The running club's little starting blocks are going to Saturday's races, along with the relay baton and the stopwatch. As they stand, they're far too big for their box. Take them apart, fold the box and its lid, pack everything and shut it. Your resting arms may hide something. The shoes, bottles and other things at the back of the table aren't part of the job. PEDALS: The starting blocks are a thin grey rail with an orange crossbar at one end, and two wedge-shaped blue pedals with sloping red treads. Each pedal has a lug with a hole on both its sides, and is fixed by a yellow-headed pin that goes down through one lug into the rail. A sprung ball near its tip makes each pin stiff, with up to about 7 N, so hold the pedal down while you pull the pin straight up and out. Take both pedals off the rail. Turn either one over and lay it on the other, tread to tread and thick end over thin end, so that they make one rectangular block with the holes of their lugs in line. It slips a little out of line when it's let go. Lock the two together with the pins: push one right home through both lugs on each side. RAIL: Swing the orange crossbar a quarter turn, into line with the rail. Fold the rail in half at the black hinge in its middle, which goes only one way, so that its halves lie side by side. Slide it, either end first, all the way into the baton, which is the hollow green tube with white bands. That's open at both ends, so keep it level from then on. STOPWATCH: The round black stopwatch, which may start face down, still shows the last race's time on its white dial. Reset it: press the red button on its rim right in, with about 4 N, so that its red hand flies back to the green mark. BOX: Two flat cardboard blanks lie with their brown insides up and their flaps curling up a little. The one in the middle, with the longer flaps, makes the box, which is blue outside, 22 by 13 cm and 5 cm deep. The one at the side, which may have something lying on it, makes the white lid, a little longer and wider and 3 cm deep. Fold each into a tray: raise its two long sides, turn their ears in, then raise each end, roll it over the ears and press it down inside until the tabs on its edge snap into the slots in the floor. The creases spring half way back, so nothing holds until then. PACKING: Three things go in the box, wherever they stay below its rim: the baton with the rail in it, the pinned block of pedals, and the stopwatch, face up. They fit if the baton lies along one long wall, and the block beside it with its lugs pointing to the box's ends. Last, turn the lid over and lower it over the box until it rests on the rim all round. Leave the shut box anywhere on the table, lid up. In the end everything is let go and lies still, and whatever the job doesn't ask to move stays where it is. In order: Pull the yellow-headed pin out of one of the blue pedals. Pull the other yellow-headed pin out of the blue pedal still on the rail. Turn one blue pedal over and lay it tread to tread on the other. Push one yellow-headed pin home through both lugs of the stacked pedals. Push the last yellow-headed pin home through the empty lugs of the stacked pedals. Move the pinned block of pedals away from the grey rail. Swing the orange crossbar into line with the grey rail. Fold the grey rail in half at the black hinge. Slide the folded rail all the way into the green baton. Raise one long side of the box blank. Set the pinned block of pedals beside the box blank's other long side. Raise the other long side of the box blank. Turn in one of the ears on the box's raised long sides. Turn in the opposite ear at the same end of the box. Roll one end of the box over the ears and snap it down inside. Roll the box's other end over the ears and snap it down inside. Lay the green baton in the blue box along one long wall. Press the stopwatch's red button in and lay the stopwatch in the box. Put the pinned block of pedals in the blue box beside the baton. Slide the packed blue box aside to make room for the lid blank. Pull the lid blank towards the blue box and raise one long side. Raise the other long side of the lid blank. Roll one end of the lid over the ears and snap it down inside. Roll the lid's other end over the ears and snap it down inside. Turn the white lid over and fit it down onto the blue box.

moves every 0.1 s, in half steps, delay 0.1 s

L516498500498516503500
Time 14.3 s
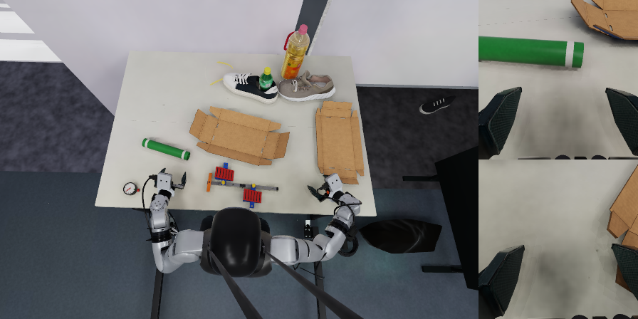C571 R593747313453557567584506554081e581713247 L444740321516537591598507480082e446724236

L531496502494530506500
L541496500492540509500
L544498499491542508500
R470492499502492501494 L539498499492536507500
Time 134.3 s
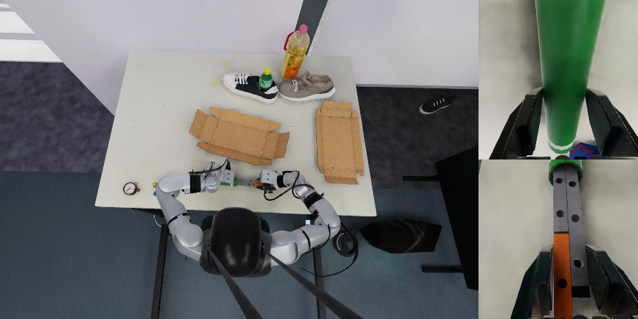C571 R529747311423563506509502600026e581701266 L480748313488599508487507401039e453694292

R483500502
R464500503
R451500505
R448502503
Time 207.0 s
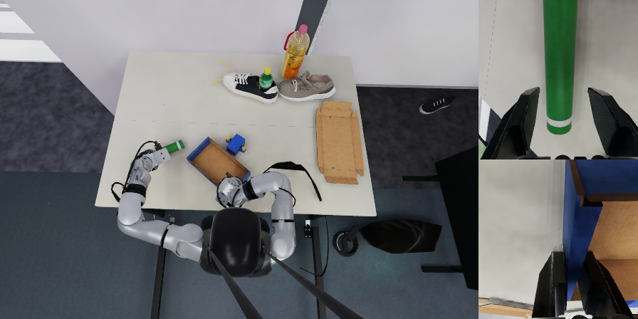C571 R509745308523594524426501567008e538685294 L423737334497585552533550420047e430684267

L490506497
L490502497
L492500498
L492500498
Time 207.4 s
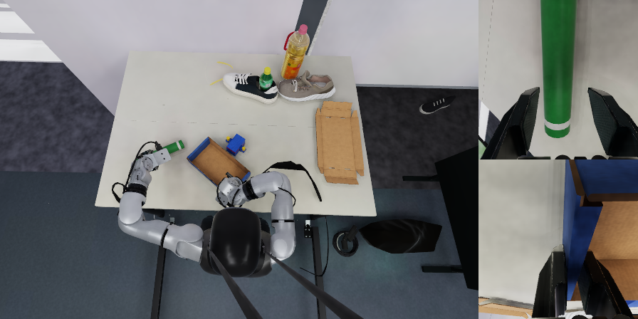C571 R509745309523594524426501567008e538684294 L423739334497585552533550420047e430684267

L492500498
L495500497
L495500497
L497500498
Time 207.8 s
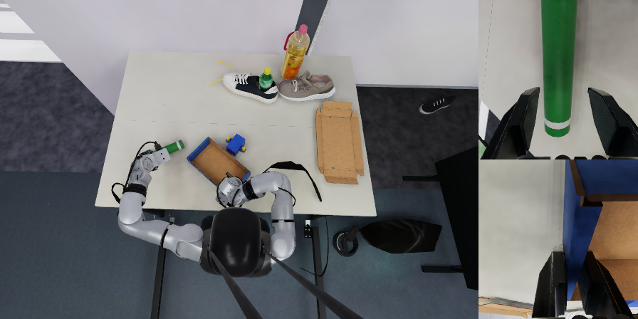C571 R509745309523594524426501567008e538684294 L422739334497585552534550420047e430684267

hold
hold
hold
R500500500500500500514 L499516518501500498500
R500500500500500500508 L501534535503502499500
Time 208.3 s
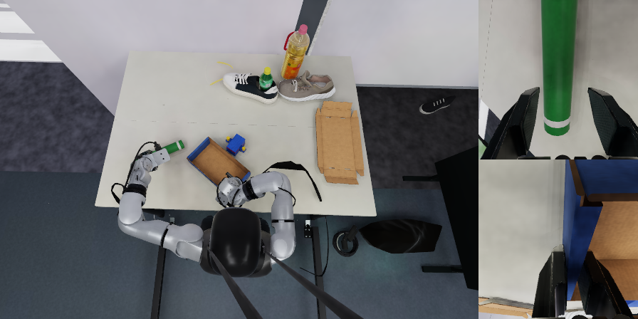C571 R509745309523594524426501567009e538684294 L422739334497585552534550420047e430685268

R500500500500500500520 L496540539
R500500500500500500514 L490536534
R500500500500500500508 L489524524503502504495
L491516516501502503495
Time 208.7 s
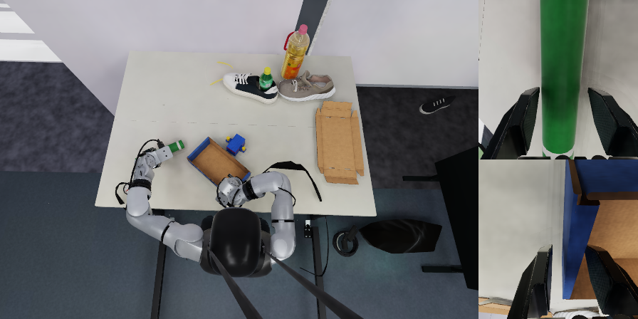C571 R509745309523594524426501567029e538684294 L423746340498585553535550421046e433691273

R497472496 L495506509
R493444492 L500502504
R491432488
R492454489e498454492 L505500503
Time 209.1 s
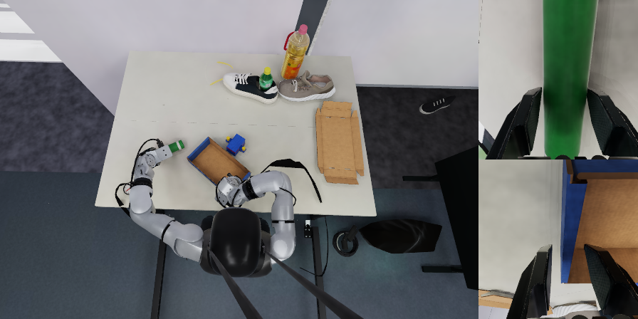C571 R508739308523594526425501566029e537680294 L422748341498585553535551421043e434693275

R494464490e496458491 L503500502499502502460
R496468491 L503500502499502502460
R497468494 L503500502500502500461
R496472495 L502500501500502500461
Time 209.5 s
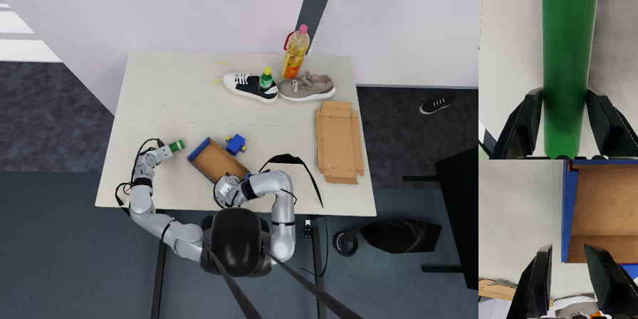C571 R508732307524594525425501566029e536673292 L422748342498585553534551421040e434693275

R496476495 L502500501500502500461
R496480495e499474490
R497482496e499472490
R499484497
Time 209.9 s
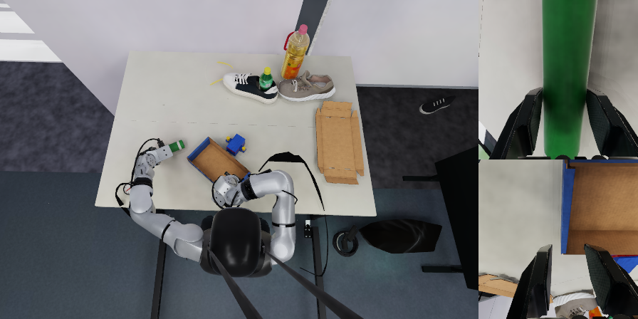C571 R507727306524594525425501566029e536669291 L422748342498585553533551421040e434693275

R501488498
R500488500
R499492502
R499494502
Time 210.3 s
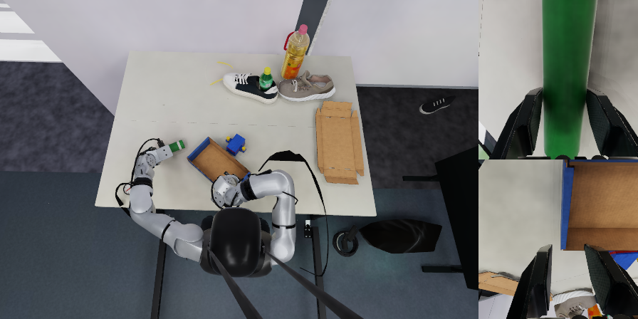C571 R507725305524594525425501566029e536666290 L422748342498585553533551421040e434693275

hold
hold
hold
hold
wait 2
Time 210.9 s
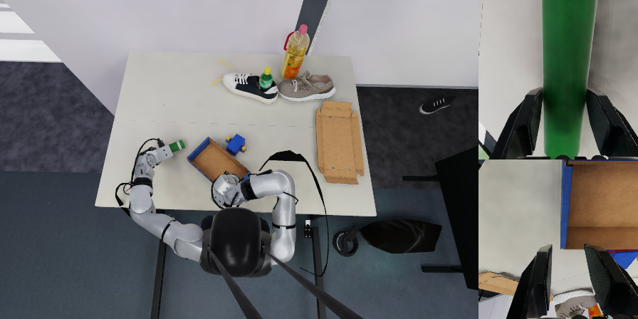C571 R507725306523594525425501566029e537666290 L422748342498585553533551421040e434693275

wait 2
R508500502501508507500 L500470500
R516500504501514514500 L500440500
R522502506501520519500 L497416501
R514502503499512513500 L502440501
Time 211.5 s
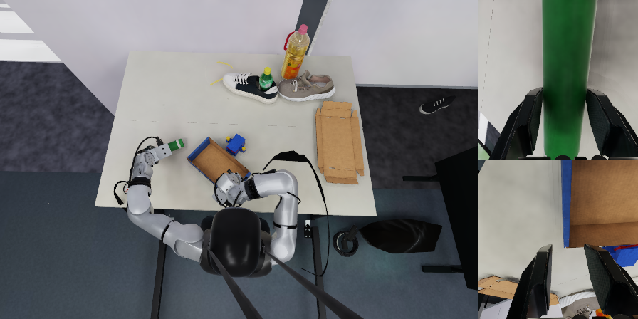C571 R509724306520595523430498571029e540666290 L422741342498585553533550420040e433690274

R516500504500516516507 L516444500502506501490
R522500506501520523507 L526436499502512501490
R519502504501518519500 L525444500503510499490
R516500504501516519505 L544470499503518499490
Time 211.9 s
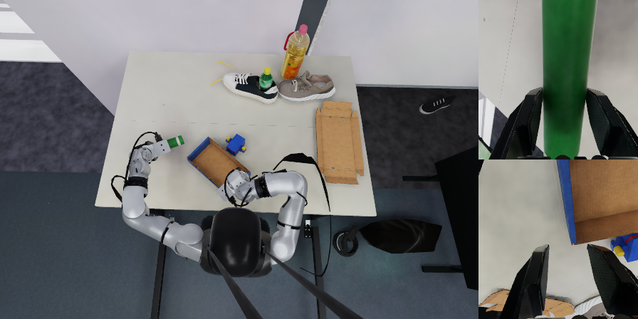C571 R513724308512597520440491580035e548668290 L425731341500585553529550419040e432685272

R518500505502520522500 L565490498501530498490
R518500505501518519500 L560490499503528499490
R516498504503516520500 L564492500503530499490
R518498508503518523500 L570492498504532500490
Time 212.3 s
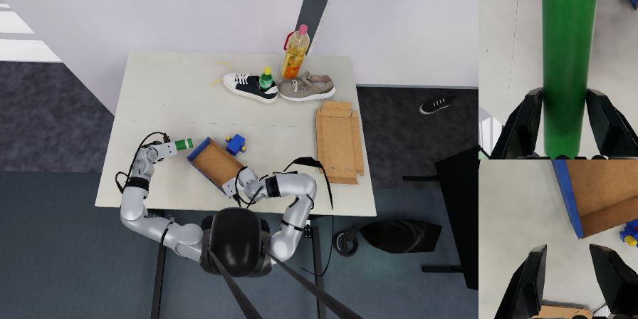C571 R518724309503598520452484586039e555671289 L434730340508586551517549415040e432683271

R518498505503518520500 L563492499504528500490
R515496506503518520507 L565492498504530500490
R517496507503520523507 L572490499504534500490
R517498507503518520500 L562492500504530500490
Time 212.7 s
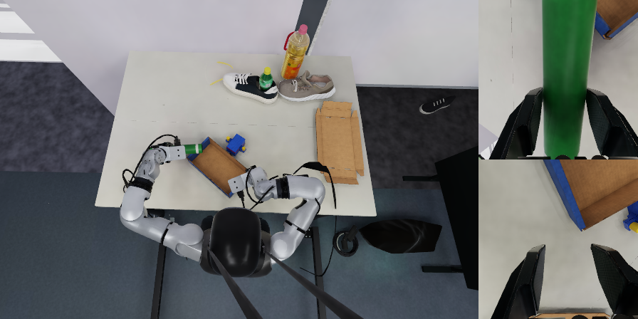C571 R522724310494598520466479592044e563674287 L445729339517585549502550413040e432683271

R515496506503516520500 L567494499503532499490
R516494509503518523500 L574494498503534499490
R515496506503516520500 L565492498503530499490
R514494508504516521507 L569494495503532499490
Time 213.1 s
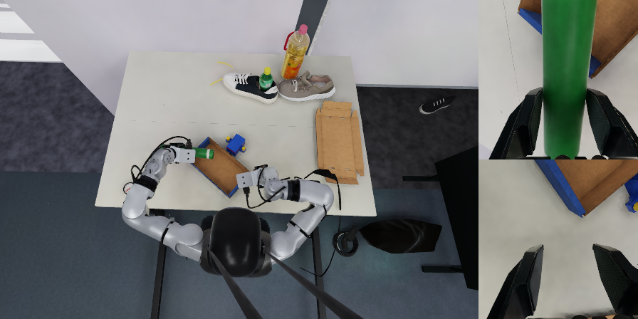C571 R527724312485596522483476595046e570678283 L457729338527585545485550415040e433684273

R516494509505518524507e534508469 L574494496503534499490
R514494508504516521500e527504472 L565494498504530497490
R510494506503516523500 L566494496503530499490
R514498508502520524500 L574494496503534499490
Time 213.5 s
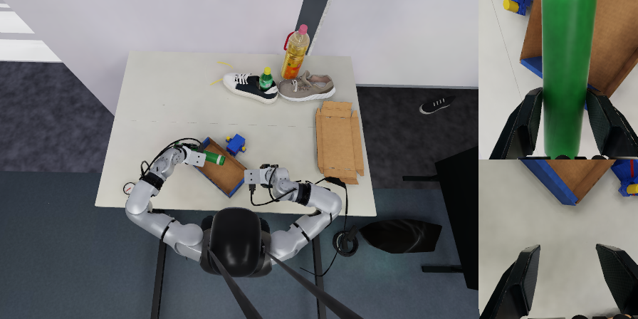C571 R532724313476594526497473596052e576680277 L468730336535585539469550419040e434685276

R516496509503518520500 L565492498503530499490
R512490511504518521507 L565494495504530497490
R516492512505520524507 L568494497503532499490e523520529
R516494509502518522500 L564492497504528497490e522518526
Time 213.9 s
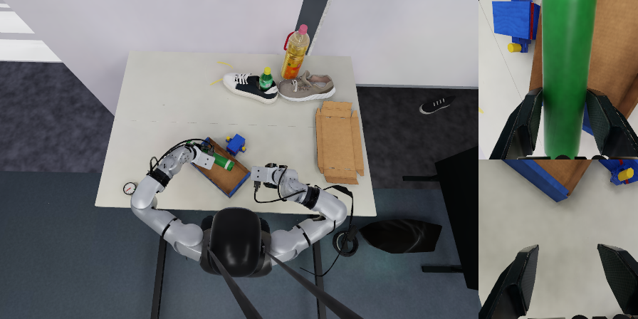C571 R536724314468590529514474596056e580682272 L480730335541585531454549426040e437686280

R516490512503518523500 L567488499504530497490
R515490513505520524500 L569488500504532497490
R515494511504518521500 L565488498502530497490
R514490512505518524507 L532492500504514497490
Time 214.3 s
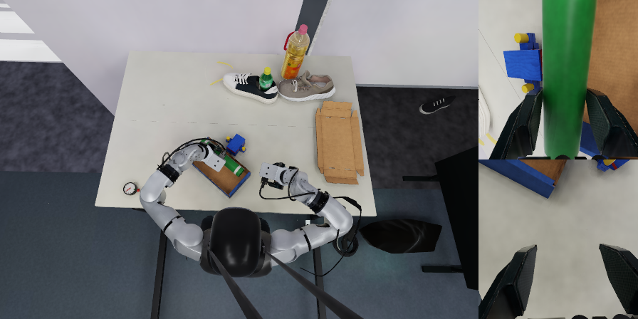C571 R541724315462586534530477593058e583684265 L492730333548585523441550437040e442689285

R520490514505524528507 L508492502
R529490514504530530508 L505490503
R525486516505530532505 L505492503
R524486518506528533506 L505492503
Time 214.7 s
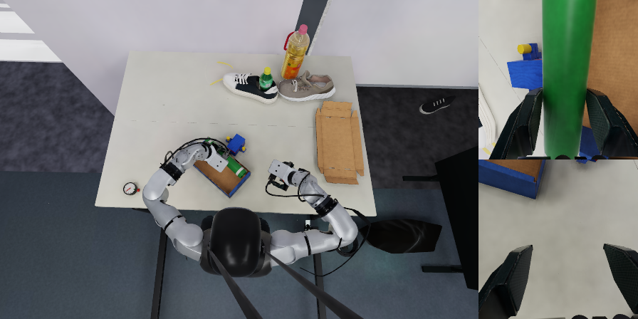C571 R547725316456580541548482586067e586683259 L494730333548585521438550439040e444690287

R526486519508530534500 L507492504
R513486514508518523500 L506492501
R510482515507516520500 L504492500
R511486513504516521500 L504494500
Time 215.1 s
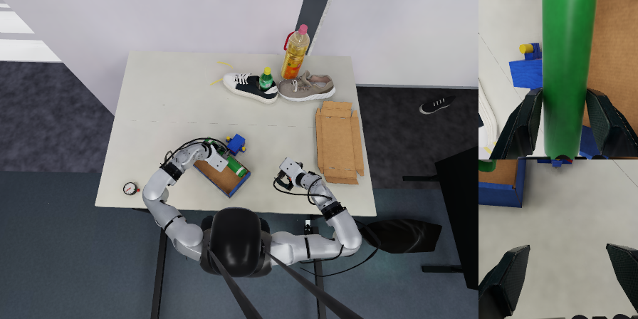C571 R552724318451572550563490577071e586680253 L494730334549585522439551440040e444690287

R517494510502520522500
R508492509504512514500
R507492508503510511507
R509494508502512513507
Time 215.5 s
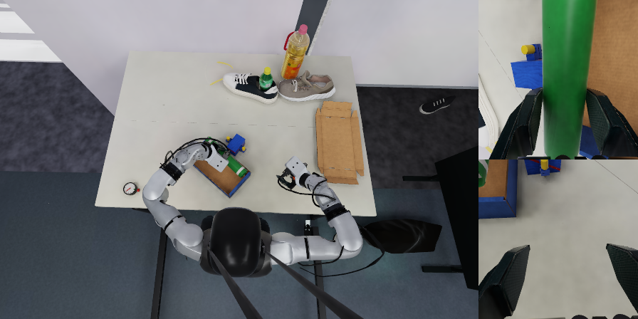C571 R555724319449566555571496570073e586679251 L494729334549584522439551440040e444690287

R515496506501514514500
R515494506503514515500
R511496504502512513500
R505496503502508508500
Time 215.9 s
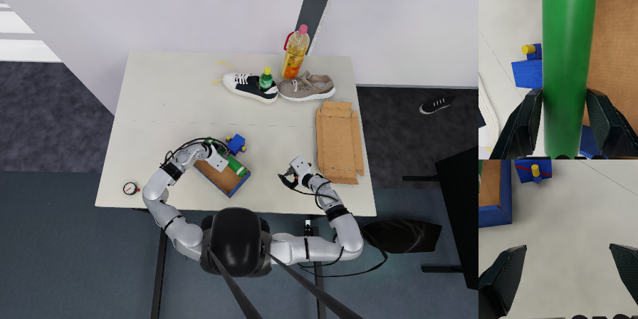C571 R558724320449562559576501565077e586678250 L494729334549584523439551440040e444690287

hold
hold
hold
hold
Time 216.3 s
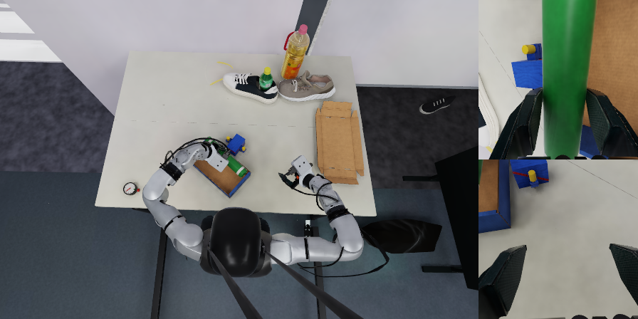C571 R558723321449560561577502563077e586677250 L494729334549584523439551440040e444690287

hold
hold
hold
L496522500497500498490
L489544499495498497490
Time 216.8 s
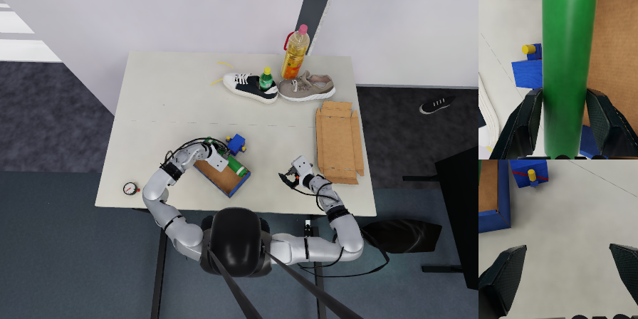C571 R558723320449561561578502563077e586677250 L495729334549584522439552440040e444690287

L491560500
L494560499
L500544500
L497538501
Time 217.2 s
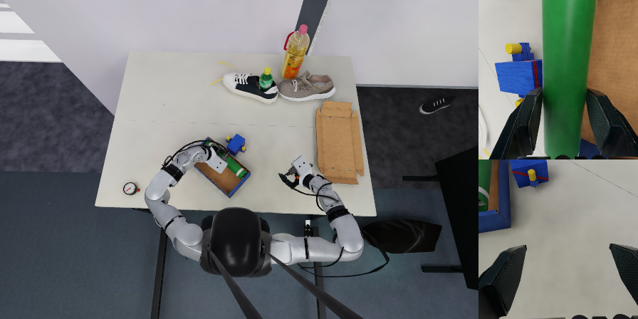C571 R558723320449561561578502563077e586677250 L494737334551584521441552438040e444693287

L498534499
L498532499
L499524497
L499522497
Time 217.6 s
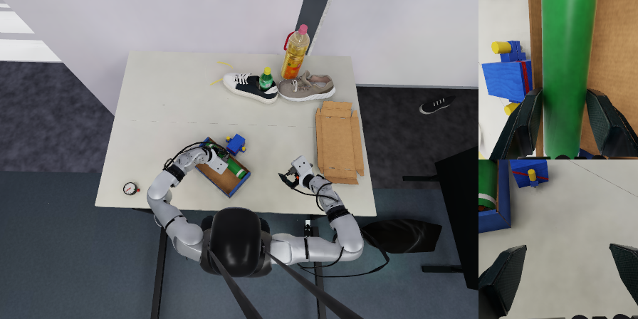C571 R558723320449561561578502563077e586677250 L494742335551583522441552438040e445696287

L499524497
L499526497
L499524497
L497522496
